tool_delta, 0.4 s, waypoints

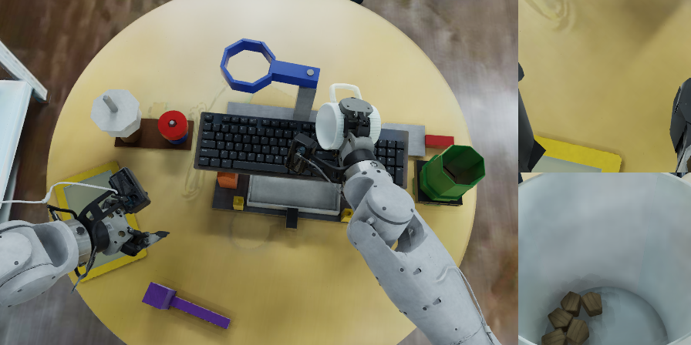R 164 741 352, -11 44 89, 19 -87 45, 103. L -203 767 165, 57 71 42, 59 0 -81, 70. Camera 918, 0 95 31, 100 0 0

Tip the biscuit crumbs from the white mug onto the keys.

R508495501496486470460 L500501500500500500501
